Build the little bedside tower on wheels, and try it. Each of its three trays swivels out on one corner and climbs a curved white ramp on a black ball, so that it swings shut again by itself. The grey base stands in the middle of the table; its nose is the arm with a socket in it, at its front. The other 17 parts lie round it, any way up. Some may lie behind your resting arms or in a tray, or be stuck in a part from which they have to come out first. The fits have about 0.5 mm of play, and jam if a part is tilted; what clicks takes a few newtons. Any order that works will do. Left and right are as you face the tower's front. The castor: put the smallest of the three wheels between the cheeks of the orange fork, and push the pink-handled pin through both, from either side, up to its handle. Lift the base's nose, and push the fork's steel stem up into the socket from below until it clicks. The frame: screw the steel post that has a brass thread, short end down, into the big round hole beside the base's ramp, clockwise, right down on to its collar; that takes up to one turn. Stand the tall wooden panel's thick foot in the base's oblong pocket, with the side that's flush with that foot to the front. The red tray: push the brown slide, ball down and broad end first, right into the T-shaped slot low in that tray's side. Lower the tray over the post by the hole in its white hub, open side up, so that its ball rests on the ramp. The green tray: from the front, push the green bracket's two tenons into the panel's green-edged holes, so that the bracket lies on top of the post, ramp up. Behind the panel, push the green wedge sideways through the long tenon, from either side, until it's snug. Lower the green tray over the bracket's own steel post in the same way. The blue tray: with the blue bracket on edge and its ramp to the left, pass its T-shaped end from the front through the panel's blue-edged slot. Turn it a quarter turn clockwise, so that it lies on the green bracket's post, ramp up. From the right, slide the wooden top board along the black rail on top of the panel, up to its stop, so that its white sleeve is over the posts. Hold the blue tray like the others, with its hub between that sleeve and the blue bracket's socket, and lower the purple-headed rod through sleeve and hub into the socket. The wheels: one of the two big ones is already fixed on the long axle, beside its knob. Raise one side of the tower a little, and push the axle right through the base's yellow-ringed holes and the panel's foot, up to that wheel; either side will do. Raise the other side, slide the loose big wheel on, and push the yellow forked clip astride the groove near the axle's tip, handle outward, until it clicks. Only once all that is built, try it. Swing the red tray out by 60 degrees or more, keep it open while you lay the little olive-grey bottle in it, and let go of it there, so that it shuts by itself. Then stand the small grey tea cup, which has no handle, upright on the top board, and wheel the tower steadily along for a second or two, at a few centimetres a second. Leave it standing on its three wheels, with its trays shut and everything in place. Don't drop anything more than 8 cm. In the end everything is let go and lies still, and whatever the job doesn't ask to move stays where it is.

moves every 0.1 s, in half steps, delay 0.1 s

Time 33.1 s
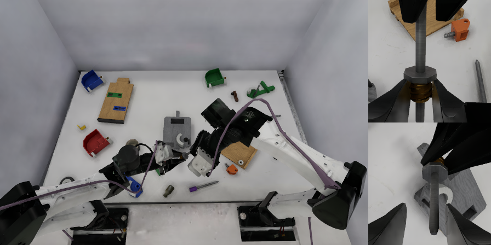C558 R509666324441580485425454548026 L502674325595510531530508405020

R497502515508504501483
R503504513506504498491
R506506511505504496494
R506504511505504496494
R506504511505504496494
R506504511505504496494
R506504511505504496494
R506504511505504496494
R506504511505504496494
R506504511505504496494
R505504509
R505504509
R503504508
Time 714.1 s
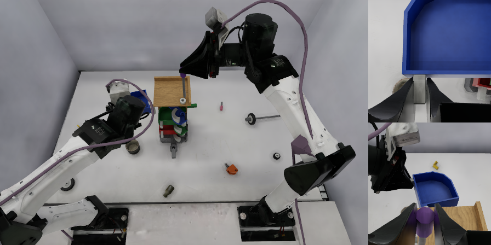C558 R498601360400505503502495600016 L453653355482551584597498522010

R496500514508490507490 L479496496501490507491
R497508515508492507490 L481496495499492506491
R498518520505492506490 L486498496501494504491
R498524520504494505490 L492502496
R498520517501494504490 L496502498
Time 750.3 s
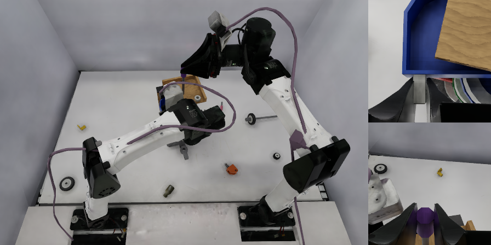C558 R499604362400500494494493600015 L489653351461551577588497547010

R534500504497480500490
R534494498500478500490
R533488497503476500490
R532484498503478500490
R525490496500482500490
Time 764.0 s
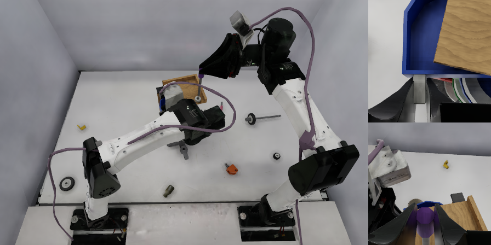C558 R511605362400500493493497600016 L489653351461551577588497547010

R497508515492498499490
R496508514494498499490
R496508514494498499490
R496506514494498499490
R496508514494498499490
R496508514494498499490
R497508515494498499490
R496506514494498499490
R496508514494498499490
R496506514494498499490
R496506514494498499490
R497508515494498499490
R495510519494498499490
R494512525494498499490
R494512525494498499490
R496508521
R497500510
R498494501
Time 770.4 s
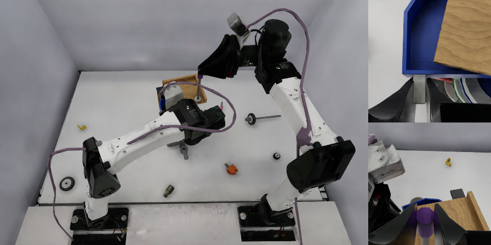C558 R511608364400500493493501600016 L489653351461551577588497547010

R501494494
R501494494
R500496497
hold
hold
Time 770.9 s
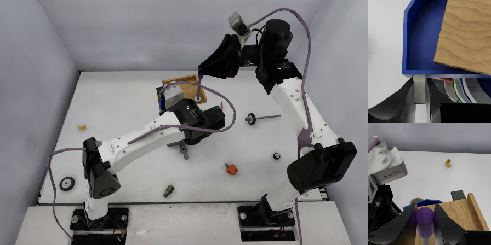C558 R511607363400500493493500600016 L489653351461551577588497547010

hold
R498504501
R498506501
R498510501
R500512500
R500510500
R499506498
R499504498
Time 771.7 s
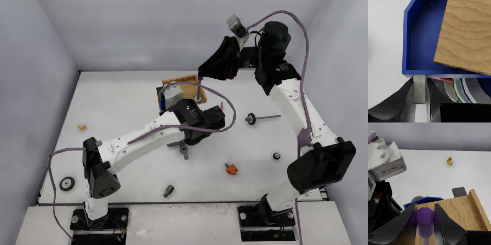C558 R511609364400500493493501600016 L489653351461551577588497547010

R499504498
R499506498
R499508498
R499508498
R499506498
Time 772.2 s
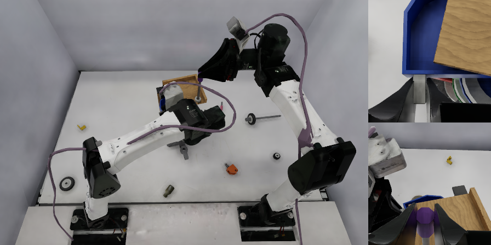C558 R511610363400500493493501600016 L489653351461551577588497547010

R500504500
hold
hold
hold
R499504498
R499508498
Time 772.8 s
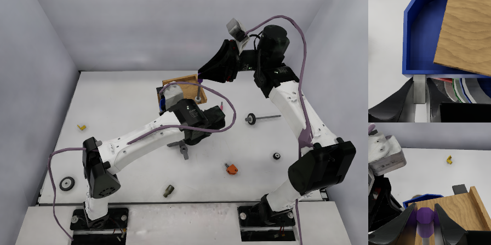C558 R511611363400500492492501600016 L489653351461551577588497547010

R499512498
R499514498
R497512500
R496510498
R493506498
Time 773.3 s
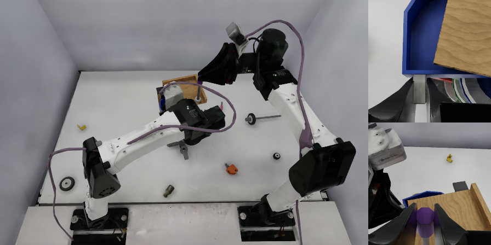C558 R511613363400500492492500600016 L489653351461551577588497547010

R490504497
R488500497
R485500497
R482500496
R481500495
R479502496
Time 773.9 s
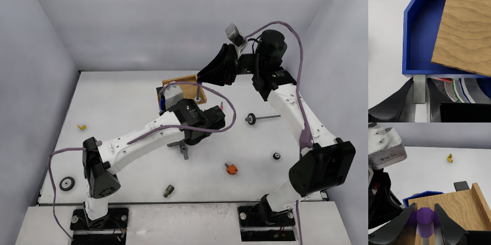C558 R510614363400500492492500600016 L489653351461551577588497547010

R478502497
R476502496
R475504497
R473504495
R473504495
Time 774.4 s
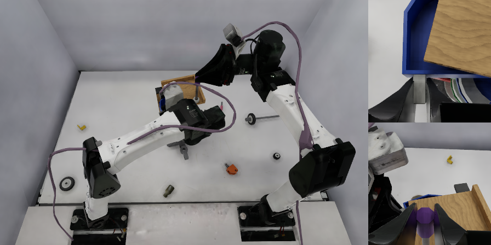C558 R509614362400500492492500600016 L489653351461551577588497547010

R473504495
R476504496
R479504496
R482504496
R482506496
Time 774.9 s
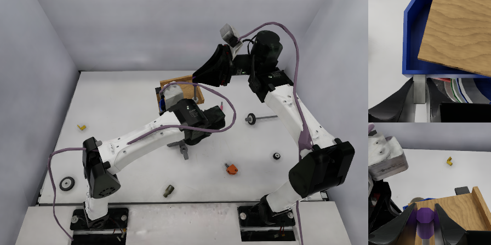C558 R507613362400500493493500600016 L489653351461551577588497547010

R482506496
R486506498
R489506499
R489506499
R490506500
R490506500
R490506500
R490506500
R490506500
R492506499
R493506501
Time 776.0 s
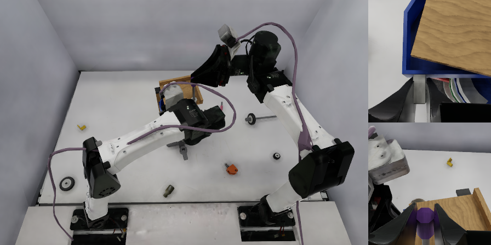C558 R506613361400500493493499600016 L489653351461551577588497547010

R494506502
R497506502
R497506502
R497506502
R497506502
R497506502
R497506502
R497506502
R497506502
R498506504
R500506503498500501490 L503502500
R503506500500500503490 L506502501502502499491
R506506501 L508502501
R506506501502500506490 L508502501504502499491
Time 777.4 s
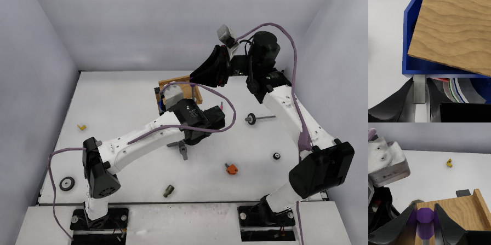C558 R505613361400499493493498600016 L489653351461551577588497547010

R507506499501500507490 L511502501
R510506500501500507490 L511504501504504499491
R510506503 L512504503504504499491
R510506503 L512504506507504499491
R510506503 L509502505507502499491
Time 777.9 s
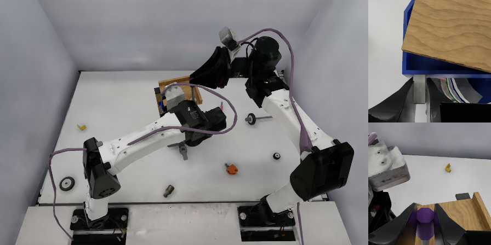C558 R505613360400496493493497600016 L490653351462551577589497546010

R510508503 L505500503
R510508503 L502498503
R510508503 L501498504
R510508503 L501498504
R510508503 L501498504
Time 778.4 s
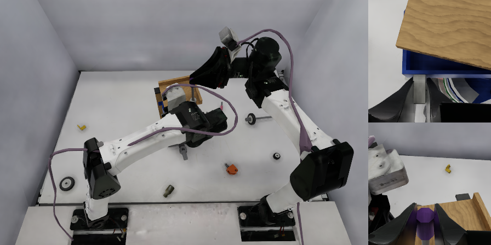C558 R505613360400496493493497600016 L491654351463550578589496545010

R508506504 L502498503
R507506502 L501498504
R504506502 L501498504
R504504502 L501498504
R504504502 L501498504
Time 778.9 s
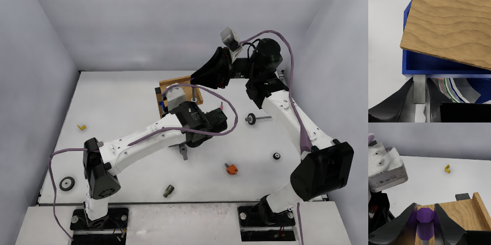C558 R506613360400495493493497600016 L491654351463550578589496545010

R504504502 L501498504
R504504502
R503504500
R503504500
R503504500
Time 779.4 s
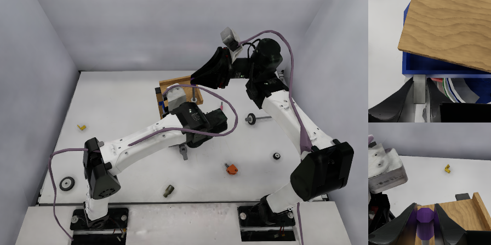C558 R506613360400495493493497600015 L491654351462549579589495545010

R503504500
R503504500
R503504500
R504506502 L500498497
R504506502 L503498498
R504508502 L505498496
R503510500 L505496496
R504510502 L503496498
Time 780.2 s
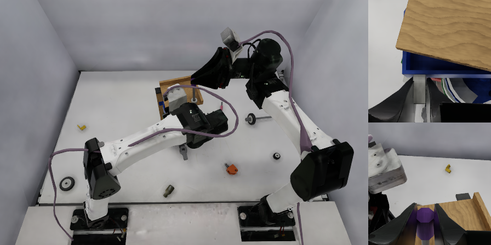C558 R506614360400495493493497600015 L492654351463548579589495545010

R504510502 L502496499
R502510503 L503496500
R502510503 L501496502
R502510503 L501496502
R501510504 L501496502
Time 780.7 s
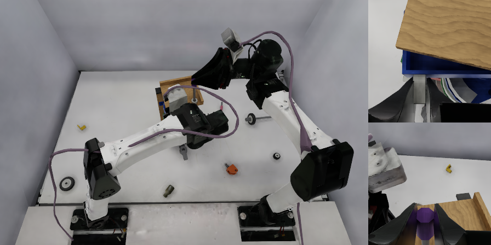C558 R506614360400495492492497600015 L492654351463548579590495544010

R501510504 L503496500
R501510504 L501496502
R501510504 L501496502
R501510504 L503496500
R501510504
R501510504 L501496502
R500510503 L501496502
R500508503 L501496502
R500508503 L501496502
R500508503 L501496502
R498508504
R498508504
R498508504 L500504500
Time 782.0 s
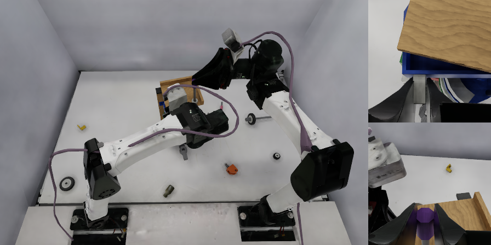C558 R507614360400495492492496600015 L492653351464548580589494544010

R498508504 L500504500
R498508504 L501504502
R498508504 L501506502
R498508504 L503506500
R500508503 L503506500
R501506502500500503490 L503506500
R504506502 L501506502
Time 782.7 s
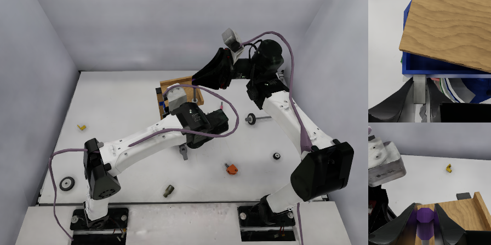C558 R507614360400495492492496600015 L492652351463548580589494545010

R504506499499500506490 L501506502
R503504500498500507490 L501504502
R503504500498500507490 L503504500
L503504500
L503504500
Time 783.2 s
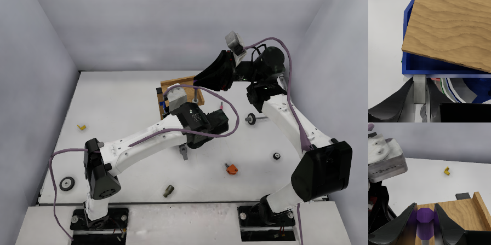C558 R508615360401492492493495600015 L492653351463548579589495545010

R500490500
R500482497 L503492500
R502482496 L504492502
R501482494 L504492502
R501482494 L504492502
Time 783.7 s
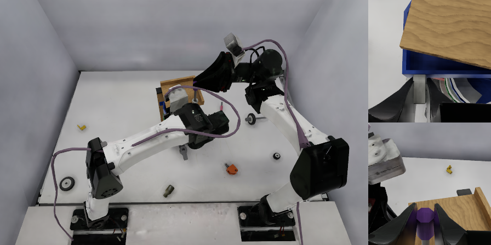C558 R508617361401492492493498600016 L491654351462548579589498545010

R501482494 L504492502
R502482496 L504492502
R502482496 L504492502
R502482496 L504492502
R501482494 L504492502
R499482496 L504494502
R499482496 L504494502
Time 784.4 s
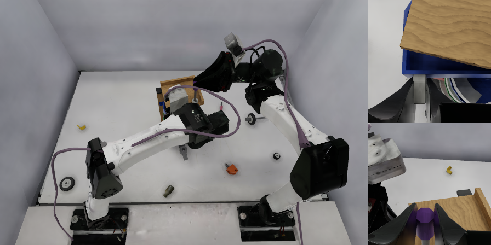C558 R508617360401492492493497600016 L491654350462548579589498545010

R500484497 L504494502
R500482497 L504494502
R500484497 L505494503
R500484497 L507494502
R502482496 L508492504
R503482498 L510492503
R500484497 L508492504
R500484497 L509494505503500495491
R499484496 L509494505502500493491
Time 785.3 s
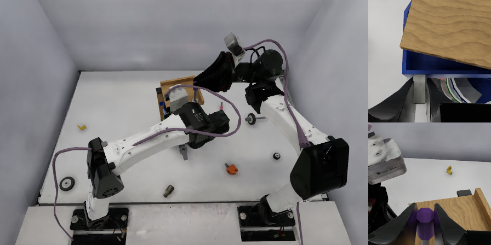C558 R508617360401492492493498600016 L491654350461549578589499545010

R500484497 L509494505502500493491
R500484497 L509494505502500493491
R502484499 L509494505503500495491
R502484499 L508494504505500493491
R500484497 L508496504505500493491
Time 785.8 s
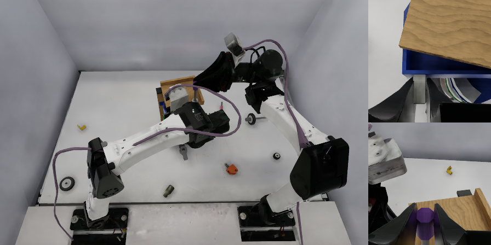C558 R508617360401492492493498600016 L492653350462550578590498545010

R500484497 L505498503
R501480494
R502480496
R502480496
R502480496
R501480494
R501480494
R502472493
R504466492
R504466492
R503466490
R501472492505500503490
R501476494505500503490
R501480494505500503490
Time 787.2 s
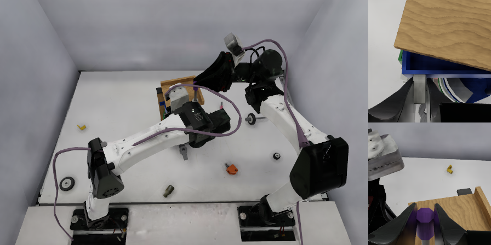C558 R508617361401492493493498600016 L493653351463549579589495545010

R501480494505500503490
R501480494505500503490
R502480493505500503490
R502480493507500502490
R502478493507500502490
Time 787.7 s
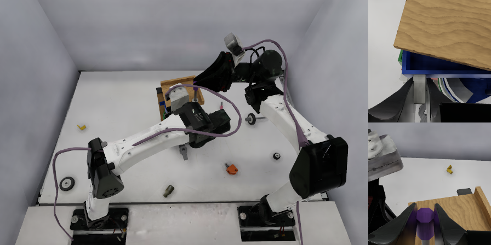C558 R508617361401492493493499600016 L493653351463548579589495545010

R501478494507500502490
R501478494507500502490
R501478494507500502490
R501478494507500502490
R501478494507500502490
R501480494507500502490
R501480494507500502490
R501480494
R501472492
R501464489
R501464489
R501466489507500502490
R501476492507500502490 L498502497
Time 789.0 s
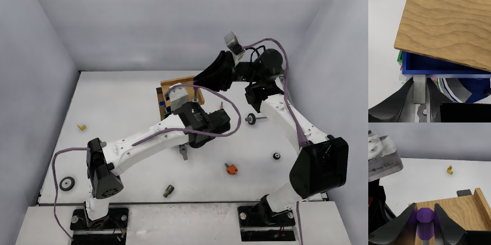C558 R508616361401492493493499600016 L493653351464548580589494544010

R502484493507500502490 L498502497
R501490494507500502490 L496502498
R501490494505500503490 L496502498
R501490494505500503490 L496502498
R501490494507500502490 L498502497
R502492496 L498502497
R502494496 L496502498
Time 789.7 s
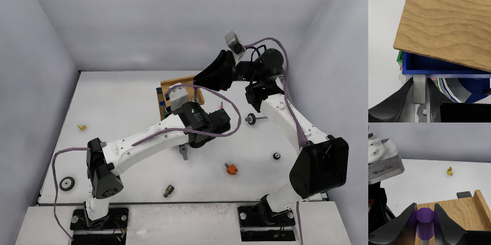C558 R508616361401491492492498600016 L493653351464548580589494544010

R502494496 L496502498
R502494496 L496502498
R502494496 L498502497
R500494497 L498502497
R500494497 L498502497
R500494497 L496502498
R500494497 L496502498
R500494497 L496502498
R500494497 L498502497
R500494497 L498502497
R500494497 L498502497
R500496497 L496502498
R500496497 L496502498
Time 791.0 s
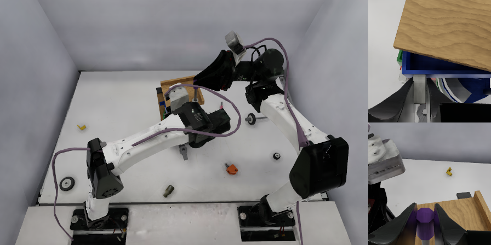C558 R508615361401491492492497600016 L493653351464548580589494544010

R500500497 L496502498
R500504497 L498504497
R500508500500502500490 L498502497
R500514500
R501518502
R502522503496502501490
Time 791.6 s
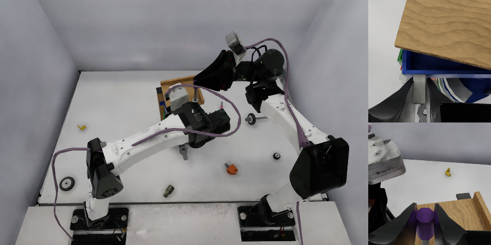C558 R508615360401491492492496600016 L493653351464548580589494544010

R501522502497502502490
R503520500
R501522502498502501490
R501524504
R499528506496502498490
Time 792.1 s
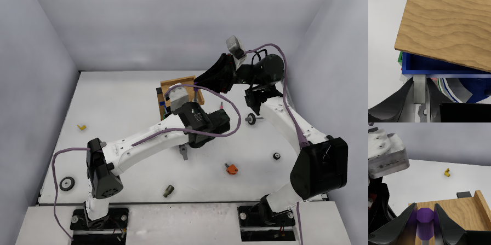C558 R508617359401490491492493599015 L493653351463548579589494544010

R499530508493502495490
R499532511491502495490
R499536511489502496490
R498540514488502497490
R500544513487502500490
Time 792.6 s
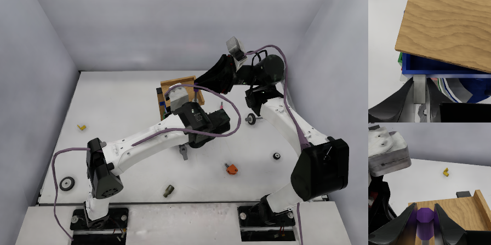C558 R508617359401491491492492599015 L493653351463548579589494544010

R500548513489502499490
R500550513489502499490
R498554514486500496490
R497558515486500496490
R497558515485500494490
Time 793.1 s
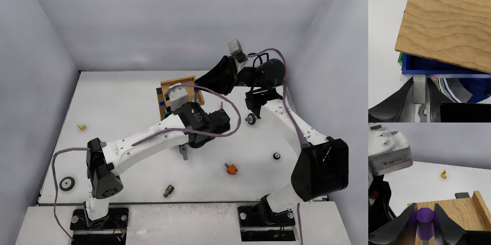C558 R509617359401489492493490599015 L493653351463548579589494544010

R498558517485500494490
R498558517485498494490
R495558517485498494490
R495558517485498494490
R496558518484498492490
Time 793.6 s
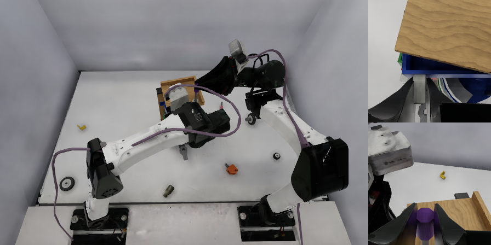C558 R509617358401488492494489599015 L493653351463549579589494544010

R496558518484498492490
R496558518484498492490
R496558518484498492490
R496558518484498492490
R495556517484498492490
R495556517484498492490
R496556518484498492490
R500500500500500500490
hold
hold
hold
hold
R500500500
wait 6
R501500502
R500500503496500501490
R501500504
R501500504493500501490
R501500507491500502490
R501498507490500503490
R502498509488500501490
R500498510488500501490
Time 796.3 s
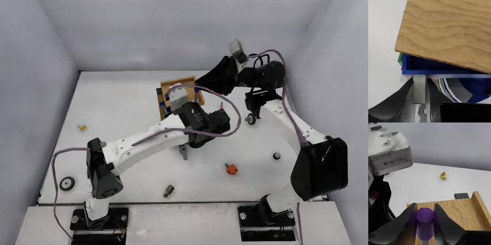C558 R509617359401488492493490599015 L493653351464549579589494544010

R500498510488500501490
R501498507488500501490
R499496506491500502490
R501494504493500501490
R500494503493500501490
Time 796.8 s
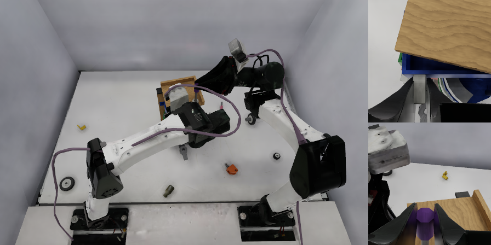C558 R509618359401487492493492599015 L493653351463549579589495544010

R501494504493500501490
R500494503493500501490
R500494503493500501490
R500494503493500501490
R501494504493502501490
R501494504493502501490
R500494503494500502490
R500494503494500502490
R500494503494500502490
R500494503494502502490
R500494503
R500494503
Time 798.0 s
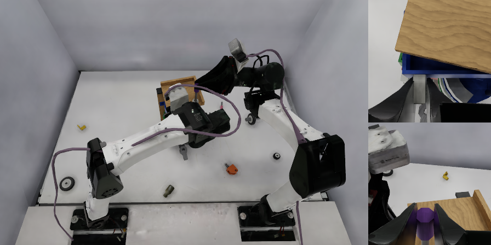C558 R509618359401487492493493599015 L493653351463549579589495544010

R501494504
R501494504
R501494504
R499492506
R499490506
R499490506
R501490507
R501492504
R500494503
R500494503
R500494503
R500494503
R500494503
R500494503
R501494504
R501494504
R501494504
R500494503
R500494503
R500494503
R501494504
R500494503
R501496504 L500500500500500503491
R499496506493500501490
R501498504493500501490 L500498500501500504491
R499500506491500502490 L500500500502500506491
R498504504493500501490 L498500501502500509491
R498510504492498499490 L500500503505500509491
R498516504492498499490 L500500503505500509491
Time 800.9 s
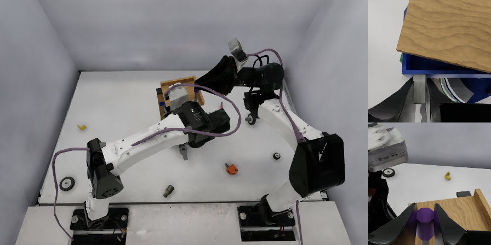C558 R509618359401487492493495600016 L493652350463549579589495544010

R499522506490498497490 L500500503503500508491
R499524506492498499490 L500500503503498508491
R501526504492498499490 L501502504505498506491
R501530502494498499490 L501502504505498506491
R501532502 L501502504505500506491
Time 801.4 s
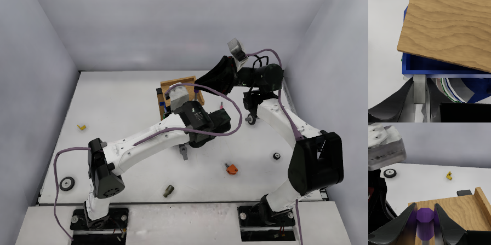C558 R509619360401486492492497600016 L493652350463549579590496544010

R499530498 L501502504505500506491
R499530498498500497490 L501502504505500506491
R498532501 L501502504505500506491
R500534503495500497490 L501502504505500506491
R500524503 L501502504505500506491
